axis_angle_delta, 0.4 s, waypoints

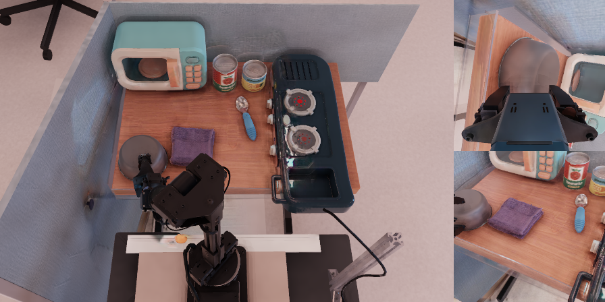R 220 153 51, 76 26 -60, 56 20 80, 50. Camera -199 -7 891, 49 -2 -87, -1 -100 2

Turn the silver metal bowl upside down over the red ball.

position: 0.3 1.8 -0.2; rotation: 0.10 0.44 0.89 1.0; gripper: 4.9
